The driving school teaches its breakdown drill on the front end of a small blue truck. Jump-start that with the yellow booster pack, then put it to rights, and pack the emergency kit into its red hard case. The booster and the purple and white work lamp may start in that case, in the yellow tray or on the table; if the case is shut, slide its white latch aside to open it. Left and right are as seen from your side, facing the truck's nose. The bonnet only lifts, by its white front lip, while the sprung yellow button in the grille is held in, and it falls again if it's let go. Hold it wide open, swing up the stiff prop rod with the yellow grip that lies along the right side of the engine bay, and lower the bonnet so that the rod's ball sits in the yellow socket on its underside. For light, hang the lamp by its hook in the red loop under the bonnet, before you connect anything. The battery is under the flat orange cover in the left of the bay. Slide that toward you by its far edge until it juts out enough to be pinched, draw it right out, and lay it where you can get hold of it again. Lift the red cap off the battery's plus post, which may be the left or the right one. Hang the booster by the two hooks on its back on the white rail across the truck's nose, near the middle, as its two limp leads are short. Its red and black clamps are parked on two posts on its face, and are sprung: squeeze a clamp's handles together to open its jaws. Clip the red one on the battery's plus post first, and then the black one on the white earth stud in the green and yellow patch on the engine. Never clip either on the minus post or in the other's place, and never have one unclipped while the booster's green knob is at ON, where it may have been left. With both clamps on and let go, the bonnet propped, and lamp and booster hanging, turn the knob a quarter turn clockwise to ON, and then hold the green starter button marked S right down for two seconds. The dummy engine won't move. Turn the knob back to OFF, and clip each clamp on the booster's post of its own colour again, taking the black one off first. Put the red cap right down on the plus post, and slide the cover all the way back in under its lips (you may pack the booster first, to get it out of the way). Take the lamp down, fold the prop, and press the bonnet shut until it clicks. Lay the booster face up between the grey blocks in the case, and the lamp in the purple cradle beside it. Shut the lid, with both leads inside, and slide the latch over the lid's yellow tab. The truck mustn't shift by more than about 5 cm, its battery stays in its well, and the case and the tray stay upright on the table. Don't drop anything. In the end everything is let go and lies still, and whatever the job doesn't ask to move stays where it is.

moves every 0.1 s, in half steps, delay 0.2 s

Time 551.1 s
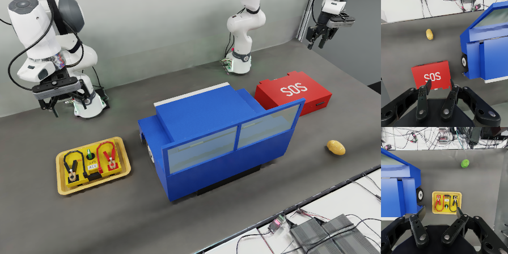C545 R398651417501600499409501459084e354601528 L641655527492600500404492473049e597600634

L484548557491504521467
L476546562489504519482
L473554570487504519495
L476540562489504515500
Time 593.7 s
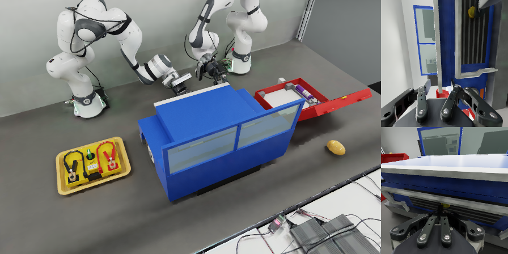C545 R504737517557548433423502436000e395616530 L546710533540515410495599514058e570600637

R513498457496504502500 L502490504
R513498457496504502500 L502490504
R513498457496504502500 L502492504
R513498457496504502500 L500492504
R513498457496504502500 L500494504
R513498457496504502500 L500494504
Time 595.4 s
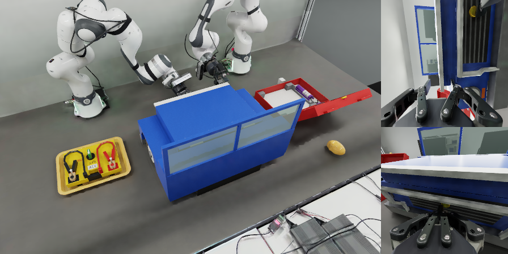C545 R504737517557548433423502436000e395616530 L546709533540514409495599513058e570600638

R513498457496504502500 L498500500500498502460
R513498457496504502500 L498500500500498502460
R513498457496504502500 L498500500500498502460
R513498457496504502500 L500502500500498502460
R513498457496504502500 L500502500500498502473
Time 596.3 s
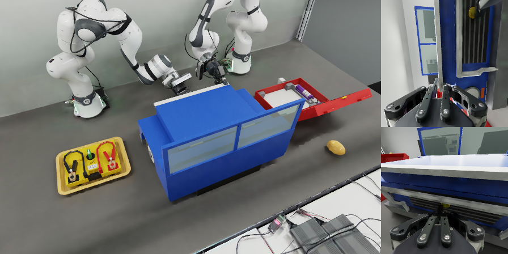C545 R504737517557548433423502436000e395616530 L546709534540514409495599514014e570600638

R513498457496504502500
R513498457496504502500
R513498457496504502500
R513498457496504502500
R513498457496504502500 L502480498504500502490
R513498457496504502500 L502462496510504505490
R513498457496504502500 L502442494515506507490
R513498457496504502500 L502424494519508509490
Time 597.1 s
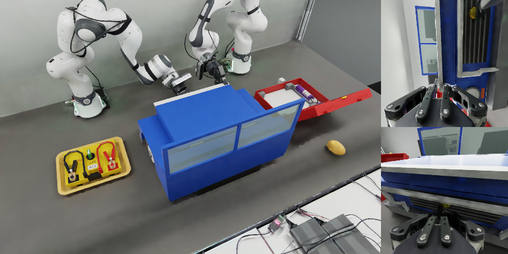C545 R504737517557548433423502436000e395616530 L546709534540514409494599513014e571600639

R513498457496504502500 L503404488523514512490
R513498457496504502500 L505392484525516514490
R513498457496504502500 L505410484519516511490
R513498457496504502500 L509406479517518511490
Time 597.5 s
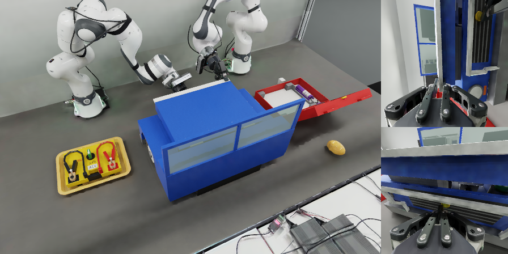C545 R504737517557548433423502436000e395616530 L546702533538525411490597522014e577597650

R513498457496504502500 L510408475519518511490
R513498457496504502500 L509422477517516509490
R513498457496504502500 L512416471519514511490
R513498457496504502500 L514410467521514511490
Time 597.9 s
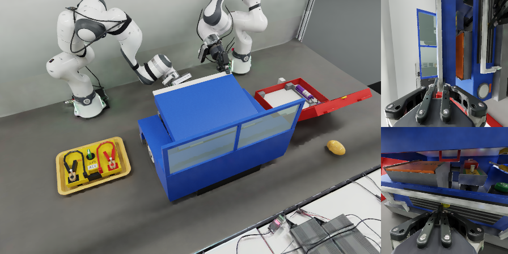C545 R504737517557548433423502436000e395616530 L547689531531535412484593532013e586597664

R513498457496504502500 L514422469519514509490
R513498457496504502500 L516418463517516511490
R513498457496504502500 L519416459517516513490
R513498457496504502500 L517426461515514511490
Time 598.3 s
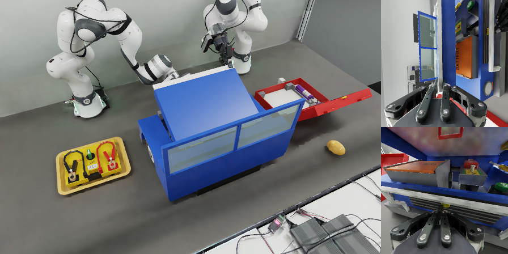C545 R504737517557548433423502436000e395616530 L548678528524546415480589542012e591598671

R502492470496504502500 L521422454515514513490
R493488482496504502500 L523420448515514513490
R487486487496504502500 L523428452513512511490
R474478504496504502500 L526424446513512511490
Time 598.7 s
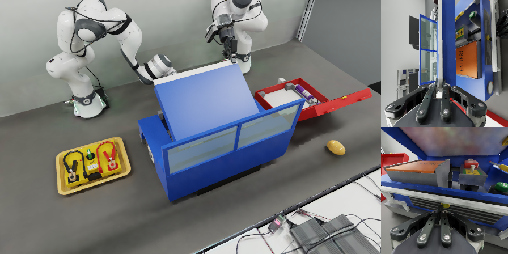C545 R504737517557548433423502436000e395616530 L550669523516556419475582552012e594598672

R459470515494506502500 L528424440515512513490
R457466511494508500500 L528430444513510509490
R445458522494506500500 L532426434511510511490
R434454538494506500500 L535426427513508511490
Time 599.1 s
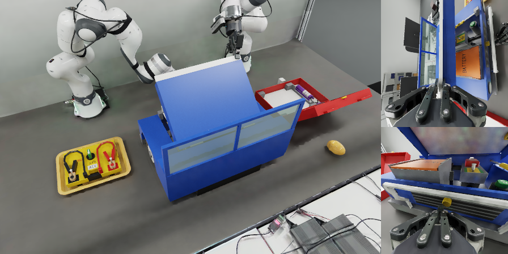C545 R503738521557549434424502435000e395616530 L552660517505565424470574561012e598598670

R434454536494504500500 L534432434511506507490
R438454532492504499500 L537430423513506509490
R441456524492504499500 L541430417513504509490
R449462513494506498500 L539436421511504507490
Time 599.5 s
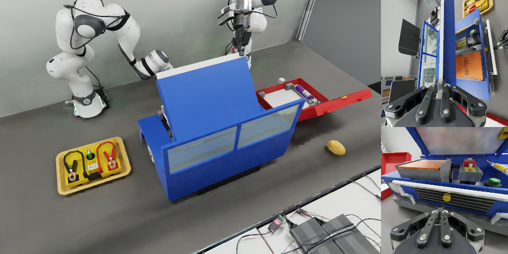C545 R499736527557549434424501436000e392614533 L555652511496571430465565568012e602598664

R458468505494506498500 L544436413511504509490
R466472498494506498500 L548436405511504509490
R470476494494506498500 L544442411509502507490
R472476494494506500500 L550442402509500507490
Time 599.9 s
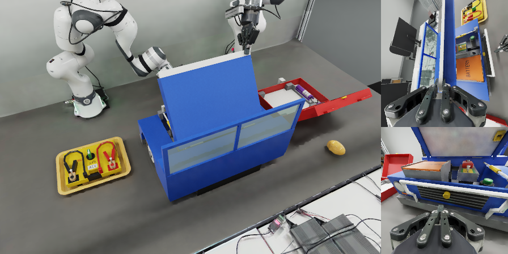C545 R496733530557549434424501435000e390611536 L558646503487577437461554575012e602598657

R472476494496506500500 L553444396511500507490
R472476496496506500500 L549450400506498506490
R478476495494504498500 L551454398506496504490
R484482497 L550460402504494502490
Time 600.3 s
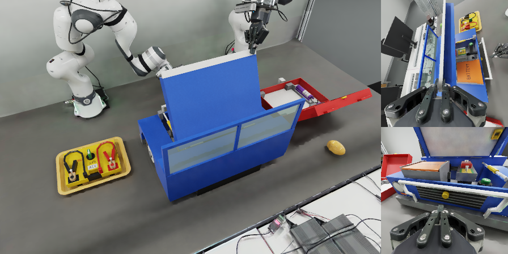C545 R495733530556549433423501437000e389611537 L561640495476580445458542580012e598597648

R490490499 L548464407502494500490
R496498500 L546468413502492498490
L543472419500492498490
R504506500 L541476425498490496490
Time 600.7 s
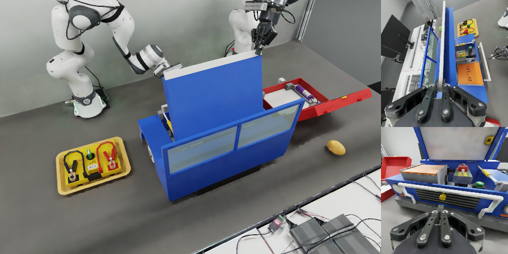C545 R492730529555546431422500437000e386609539 L565637487470582452457534584012e590598639

R504506502 L537478429496490496490
R504506502 L536480433496490496490
R504506502 L536480433494490496490
R504506502 L536480433494490496490
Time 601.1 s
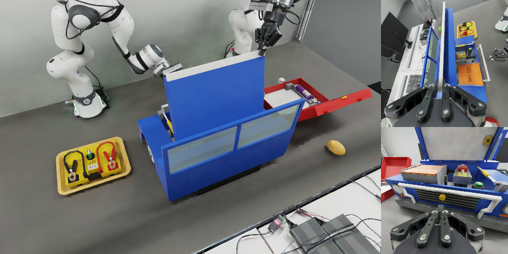C545 R491730529555546431422500438000e386609539 L566635483467583455457529585012e584600632

R504506502 L536482435494490496490
R504506502 L532484440494490496490
R504506502 L530484444492490495490
R504506500 L529486448492490495490
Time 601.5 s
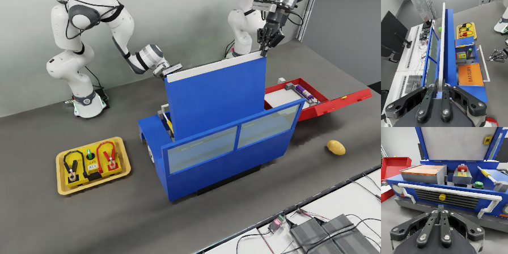C545 R491730529555546431422500438000e386609539 L567634481466583457456527586012e581601628

R504506500 L529486452489490493490
R504506500 L527486452489490493490
R504506500 L527488452489490493490
R504506500 L527488454489490493490
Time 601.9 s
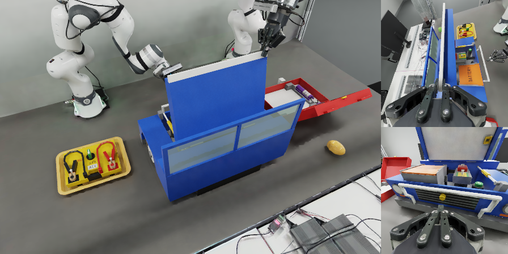C545 R491730529555546431422500438000e386609539 L568634480465584457456526586012e580602626

R506504500 L524490462492492495490
R506502500 L516494475496494494490
R504500500 L511496487
L508500495
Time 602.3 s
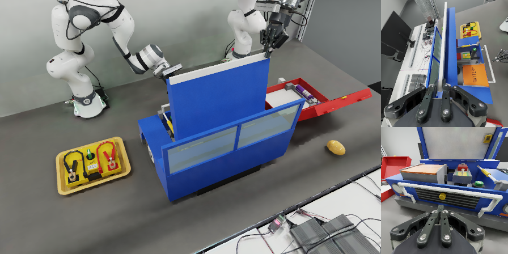C545 R492730529555547431422500438000e386609539 L570633475468583453454530584014e579603623

L506500500
L504500502
L504500504
R497482512498500502540 L504502504
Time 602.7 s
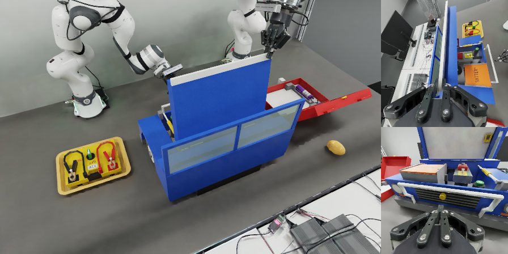C545 R492731529555547431422500438000e387609539 L571632474470583453454531583015e578604622

R494466526496500504540 L504502504
R483430543497502510540 L504502504
R474396554495502514528 L504502504
R467368520501504518517 L504502504
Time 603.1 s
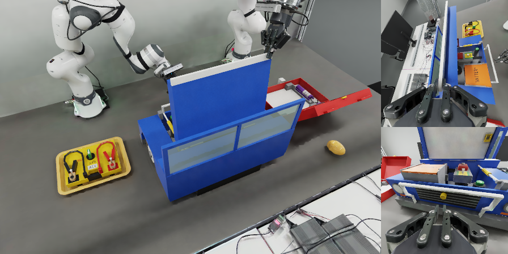C545 R492730531554548431421500439019e386608540 L571632474470583452454531583015e578604622

R463354484509504519505 L504502504
R462372438513504517500 L504502504
R464394410515504515500 L504502504
R461428402515506513500 L504502504
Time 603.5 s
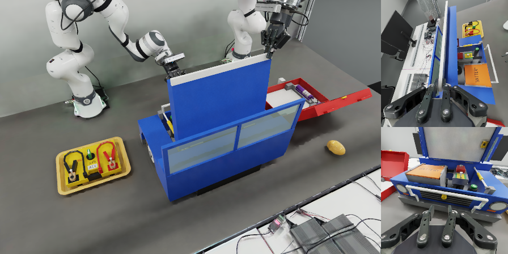C545 R490717536545557431419494442041e376603547 L571632474470583452454531583015e578604622

R459456401517506513500 L502502504
R461472404517506513500 L502502506
R464478410517506511500 L502502506
R468480410517506511500 L502502506
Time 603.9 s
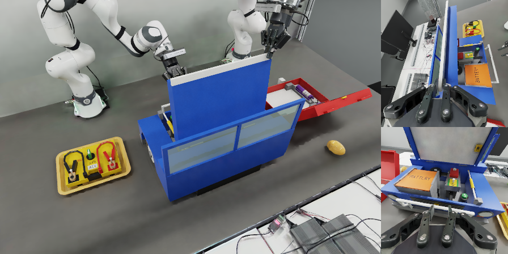C545 R487706522538567436417494445041e363600553 L571632473470583452453531583015e578604622

R470480410517504509500 L502502506
R474478414517504507500 L502502506
R478476411516504505500 L502502506
R480476409516504505500 L502502506
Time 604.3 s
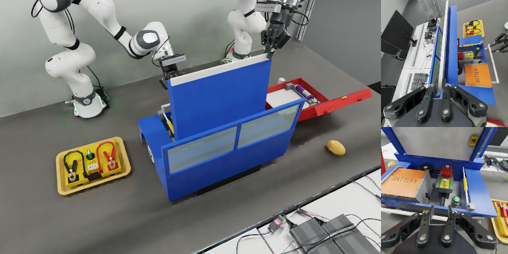C545 R484706508530575442415494448041e361599551 L571632473470583452453531583015e578604622

R484478411516504503500 L502502506
R486484411516504503500 L502502506
R488490411516506503500 L502502506
R492496414516504503500 L502502506
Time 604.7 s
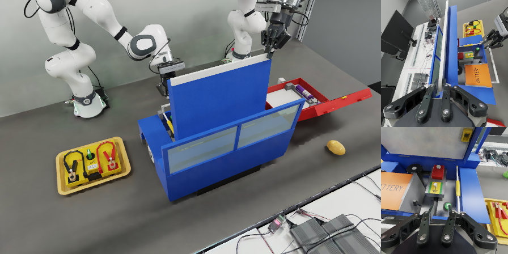C545 R480705494524582448412495452041e361599549 L571632473470583452453531583015e578604622

R498502416518504501500 L502502506
R503506422516504501500 L502502506
R505506429514502499500 L502502506
R508504441512502499500 L502502506
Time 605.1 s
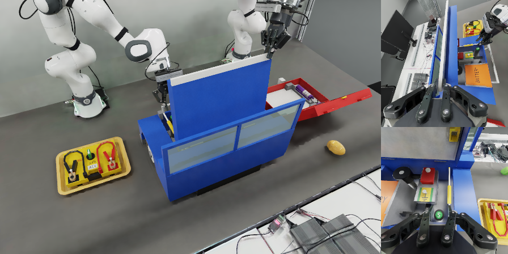C545 R476705481519586453410496456041e362599545 L571632473470583452453531583015e578604622

R509502453510500497500 L502502506
R510498463508500497500 L502502506
R508494469508498497500 L502502506
R508492471506498498500 L502502506
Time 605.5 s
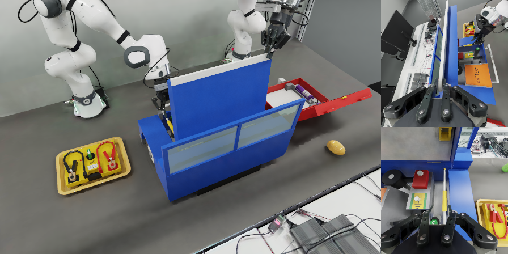C545 R475707472517589457409498459041e364600540 L571632473470583452453531583015e578604622

R506492472 L502502506
R506492472504498498500 L502502506
R506492474506500498500 L502502506
R506492476 L502502506
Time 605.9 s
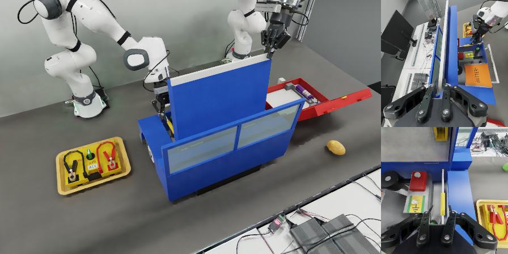C545 R475707469517590459409498459041e365601538 L571632473470583452453531583015e578604622

R507490480 L502502506
R507490485 L502502506
R507490489 L502502506
R507488491 L502502506
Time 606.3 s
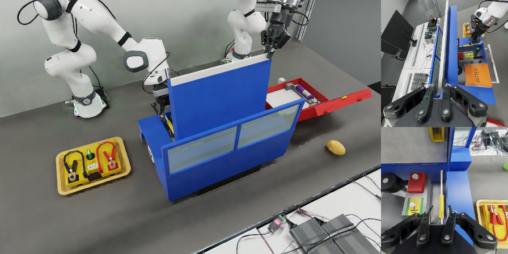C545 R475708467516590461408499460041e366601537 L571632473470583452453531583015e578604622

R505488492 L502502506
R505488492 L502502506
R505490492 L502502506
R504494494 L502502506
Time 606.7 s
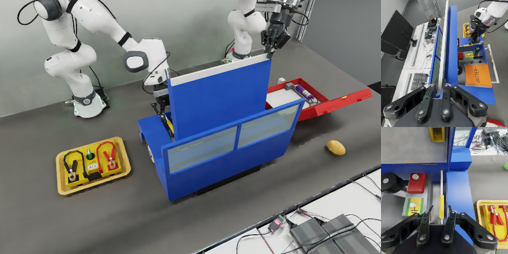C545 R475707466517591461408500460041e366601537 L571632473470583452453531583015e578604622

L502502506
L502502506
R502500504 L502502506
R502500504 L502502506
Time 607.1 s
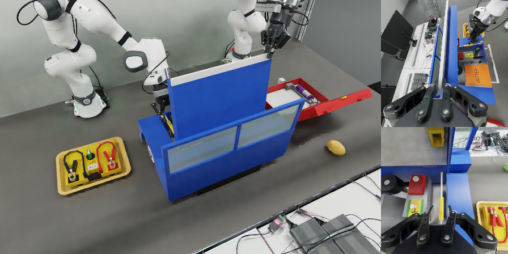C545 R476706465517591461409500459041e366601537 L571632473470583452453531583015e578604622

L502502506
L502502506
L502502506
L502502506
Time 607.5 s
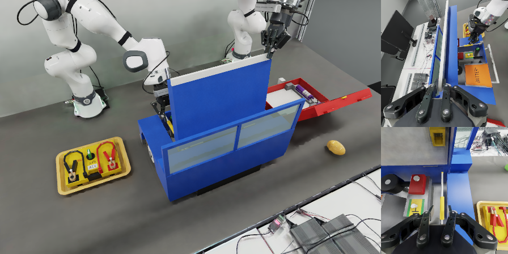C545 R476706465517591461409500459041e366601536 L571632473470583452453531583015e578604622

R506520494 L502502506
R509536489 L502502506
R511538487 L502502506
R511540481 L502502506
R510536477 L502502506
R510530477 L502502506
R509520479 L502502506
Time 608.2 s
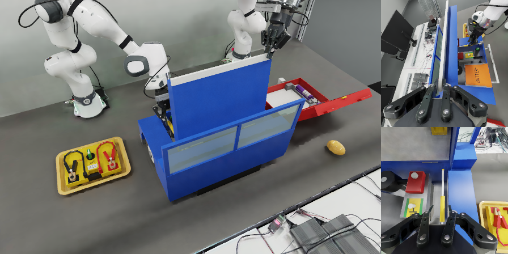C545 R477712465518591463409501458041e368602533 L571632473470583452453531583015e578604622

R507516482 L502502506
R507514483494504498500 L502502506
R505514484494504498500 L502502506
R505516484494504498500 L502502506
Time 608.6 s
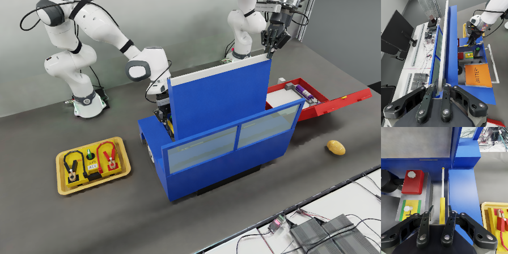C545 R478716463518592464409501458041e370604530 L571632473470583452453531583015e578604622

R507516483 L502502506
R507514483 L502502506
R505508488 L502502506
R505504490 L502502506
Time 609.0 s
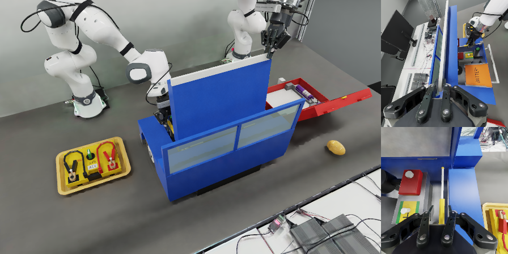C545 R478718462517591463409500458041e371605528 L571632473470583452453531583015e578604622

R503500492 L502502506
R503498492 L502502506
R501498492 L502502506
R502500496 L502502506
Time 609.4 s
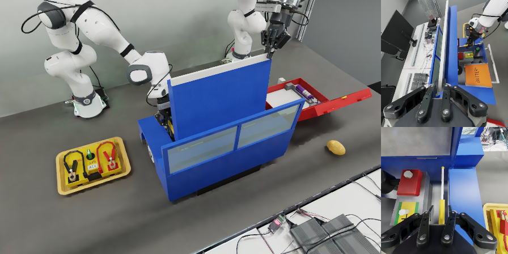C545 R478719461518591463409501458041e372605527 L571632473470583452453531583015e578604622

L502502506
L502502506
L502502506
R500500500500500500460 L502502506
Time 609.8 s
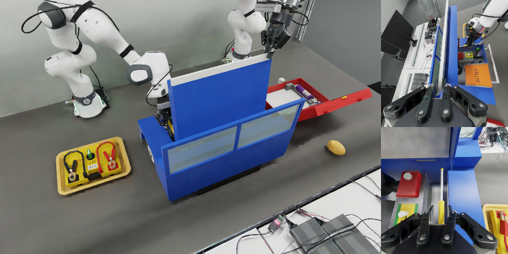C545 R479719461518590461409500459041e372605527 L571632473470583452453531583015e578604622

R500498498500500500460 L502502506
R500500498500500502460 L502502506
R500500498500500502475 L502502506
R502498502502498500484 L502502506
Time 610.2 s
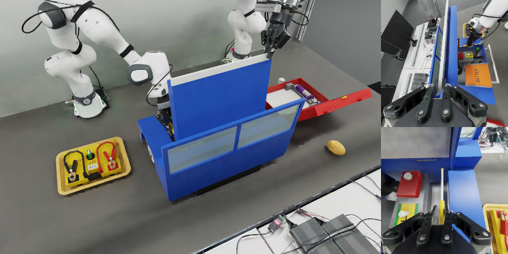C545 R478719461517590461409500459020e372605528 L571632473470583452453531583015e578604622

R502498502502498500484 L502502506
R502498502502498500484 L502502506
L502502506
L502502506
L502502506
L502502506
R502492502498498498490 L502502506
R502486502494498496490 L502502506
R500472502483498493490 L502502506
R500460502475498490490 L502502506
R500448504471500484490 L502502506
R498436506469500482490 L502502506
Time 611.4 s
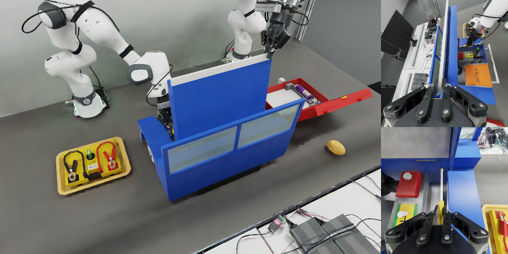C545 R478719460517589459409499459016e372605528 L571632473470583452453531583015e578604622

R499432510467500480490 L502502506
R497428512467500480490 L502502506
R495428516467500480490 L502502506
R493426520467500480490 L502502506
